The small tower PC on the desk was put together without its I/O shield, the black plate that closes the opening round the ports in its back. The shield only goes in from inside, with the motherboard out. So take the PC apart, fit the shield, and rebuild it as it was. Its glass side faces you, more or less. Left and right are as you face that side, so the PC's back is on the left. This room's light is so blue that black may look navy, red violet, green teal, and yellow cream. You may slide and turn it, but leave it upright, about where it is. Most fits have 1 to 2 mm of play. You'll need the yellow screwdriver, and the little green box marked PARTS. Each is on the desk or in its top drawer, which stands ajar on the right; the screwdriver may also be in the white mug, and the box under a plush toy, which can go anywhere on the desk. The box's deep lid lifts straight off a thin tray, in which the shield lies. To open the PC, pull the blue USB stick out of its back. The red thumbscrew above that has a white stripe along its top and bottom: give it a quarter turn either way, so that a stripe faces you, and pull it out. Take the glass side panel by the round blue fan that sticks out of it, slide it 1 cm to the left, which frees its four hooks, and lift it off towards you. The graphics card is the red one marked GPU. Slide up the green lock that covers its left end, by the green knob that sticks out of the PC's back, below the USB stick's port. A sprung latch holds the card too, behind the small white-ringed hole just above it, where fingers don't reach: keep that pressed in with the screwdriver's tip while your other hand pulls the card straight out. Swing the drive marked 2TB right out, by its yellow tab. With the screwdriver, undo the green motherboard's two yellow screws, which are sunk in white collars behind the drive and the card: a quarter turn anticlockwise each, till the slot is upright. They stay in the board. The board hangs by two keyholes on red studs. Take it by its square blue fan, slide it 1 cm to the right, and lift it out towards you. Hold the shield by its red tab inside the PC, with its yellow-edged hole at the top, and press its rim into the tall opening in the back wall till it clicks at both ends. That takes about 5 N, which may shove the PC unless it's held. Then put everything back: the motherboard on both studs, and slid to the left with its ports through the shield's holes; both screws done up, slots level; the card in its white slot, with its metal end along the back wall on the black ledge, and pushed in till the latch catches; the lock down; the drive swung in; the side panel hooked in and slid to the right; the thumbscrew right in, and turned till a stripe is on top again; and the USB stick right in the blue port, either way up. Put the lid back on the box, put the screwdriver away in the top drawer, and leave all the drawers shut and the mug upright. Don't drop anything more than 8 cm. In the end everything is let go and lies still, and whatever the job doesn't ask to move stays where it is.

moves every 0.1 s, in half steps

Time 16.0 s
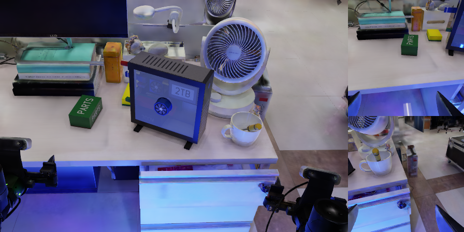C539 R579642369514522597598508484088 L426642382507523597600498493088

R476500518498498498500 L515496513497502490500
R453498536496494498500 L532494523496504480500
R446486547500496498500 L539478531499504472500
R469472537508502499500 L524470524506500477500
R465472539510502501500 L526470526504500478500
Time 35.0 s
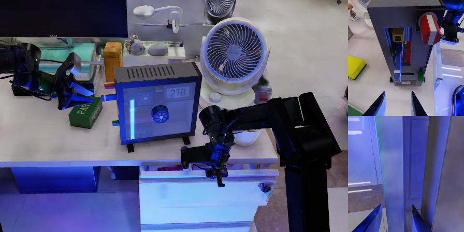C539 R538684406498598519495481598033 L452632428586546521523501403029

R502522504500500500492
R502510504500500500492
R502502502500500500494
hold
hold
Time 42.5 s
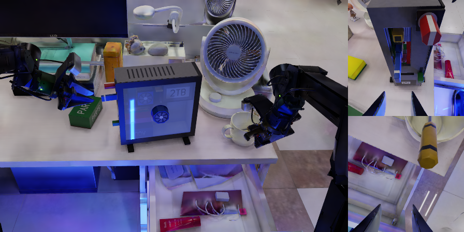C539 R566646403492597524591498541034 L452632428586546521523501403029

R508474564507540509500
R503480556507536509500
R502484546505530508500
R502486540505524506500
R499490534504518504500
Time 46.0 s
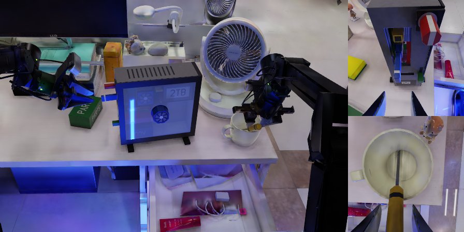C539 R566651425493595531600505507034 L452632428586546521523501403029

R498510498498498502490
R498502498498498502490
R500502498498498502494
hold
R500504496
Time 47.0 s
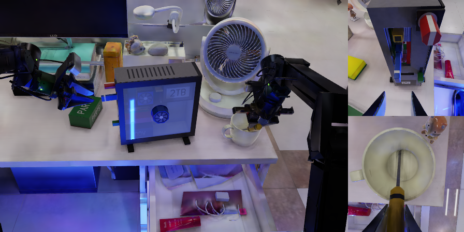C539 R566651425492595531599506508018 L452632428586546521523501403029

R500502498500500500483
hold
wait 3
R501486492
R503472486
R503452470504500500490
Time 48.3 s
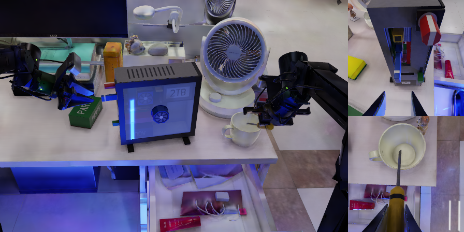C539 R567637411490588547599507509018 L452632428586546521523501403029

R505454487547498506490
R505458489547496506490
R513486491545490504490
R519514492543482504490
R523534490540476502490
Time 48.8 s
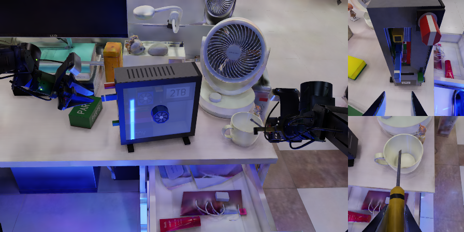C539 R571639404482571568598509517018 L452632428586546521523501403029

R522532494544474502490
R518526496542474500490
R516516499538478500490
R512508501534480499490
R507496505524486498490
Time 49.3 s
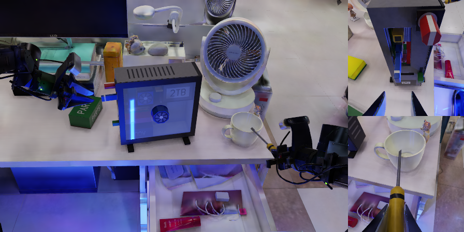C539 R575649400469554578594506533018 L452632428586546521523501403029

R505494508520488498490
R507498505518490500490
R506506499516490501490
R504500502516492499490
R504496504514492499490
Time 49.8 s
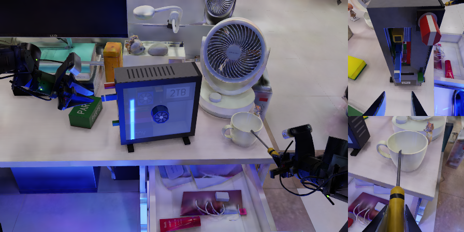C539 R576652399464547581592504539018 L452632428586546521523501403029

R504496504514492499490
R504498504514492499490
R504500502514492499490
R502494504510494499490
R501488506508496499490
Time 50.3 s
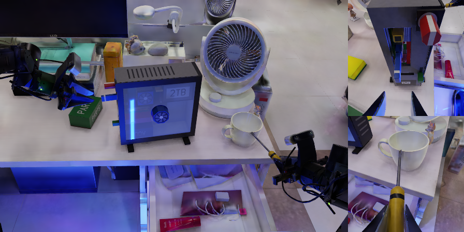C539 R577654398461543582591502542018 L452632428586546521523501403029

R499488508506498499490
R501488508506498497490
R501488506506498497490
R501490506
R501490506
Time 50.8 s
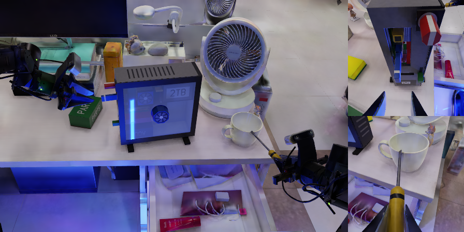C539 R577654399461542582591501542018 L452632428586546521523501403029

R500492504
R500496502
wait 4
L519502506500502498500
L537506513
L552510517500502496500
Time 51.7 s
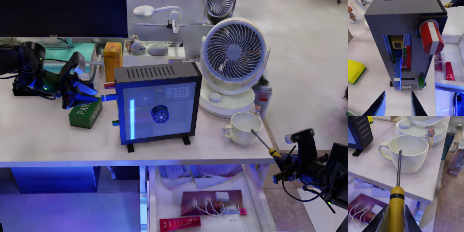C539 R577653399461541582590500543018 L456631429587545520522502402029

L552514519497502494500
L530512515496500496485
L509506509498500498485
L500502504500500500492
L498502504
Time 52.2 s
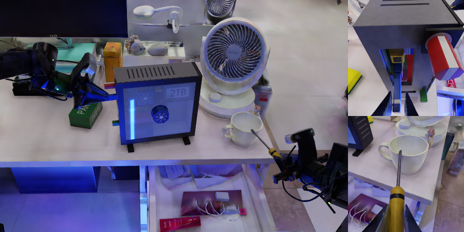C539 R577653399461541582590500543018 L461633430588544519521500402014

hold
hold
L500504500498500500486
L500502500498500500486
L500500500500500500493
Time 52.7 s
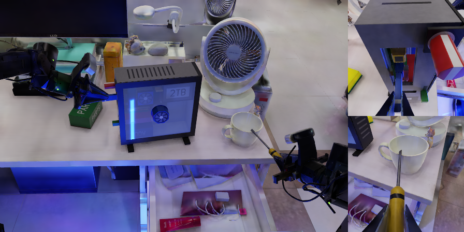C539 R577653399461541582590500543018 L461633431588544519521500402007

L500500500500500500493
L500500500500500500493
L488502497
L473502494
L449510489500498500493
L432516486500496500493
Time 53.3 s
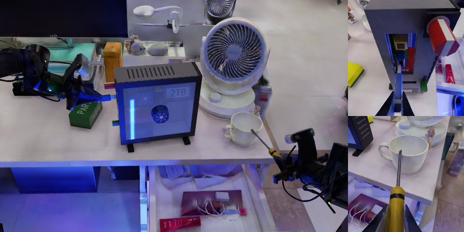C539 R577653399461541582590500543018 L455634430588544520522500403007

L434520486
L445530491500492500493
L449544497500486500493
L446548505502482502493
L463526507504488502493
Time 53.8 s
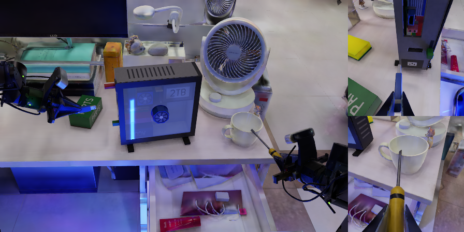C539 R577653399461541582590500543018 L441643429585544528532499405007

L461526510504486502493
L455538508502482502493
L440548508500478502493
L457532508502486504493
L461536508500486504493
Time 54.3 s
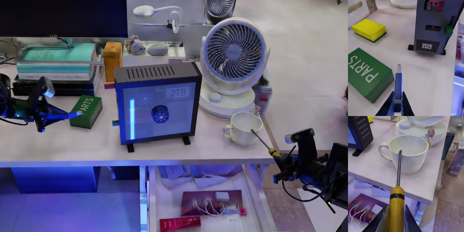C539 R577653399461541582590500543018 L431651430581544539543500410007

L455544508500482502493
L441556510500478504493
L457536508500484504493
L463532507500486504493
L463536507500486502493
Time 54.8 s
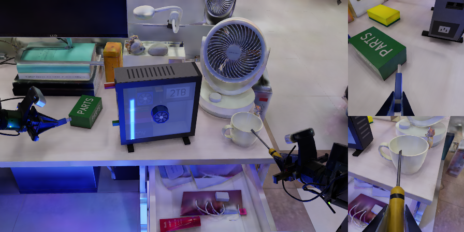C539 R577653399461541582590500543018 L421660431575545548554500416007

L458542506500486502493
L464534505500486502493
L474524504500490502493
L484524503500494502493
L492524503
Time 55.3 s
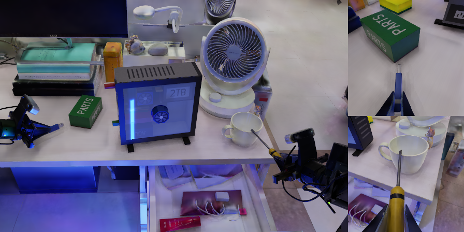C539 R577653399461541582590500543018 L415666431572545554560500420007

L494522503
L496520500
L496520500
L496520500
L496518500
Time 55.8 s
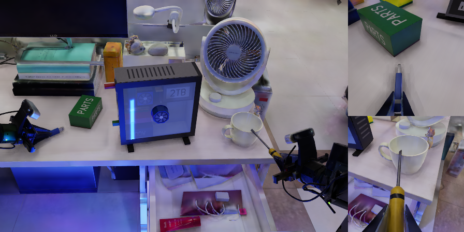C539 R577653399461541582590500543018 L415670432572545554560500420007

L496512500
L496508500
L496508500
L496508500
L498508500
L496508500
L496508500
L498508500
L496508498
L496508498
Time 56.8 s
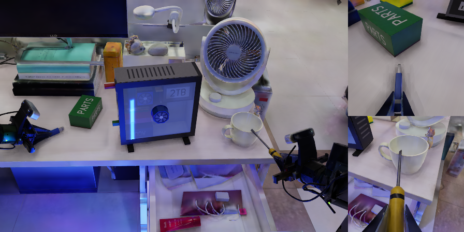C539 R577653399461541582590500543018 L415670432572544554560501420007

L498508498
L498506498
L498506498498498502517
L498506498498498502517
L500502500498498500513
L506494499
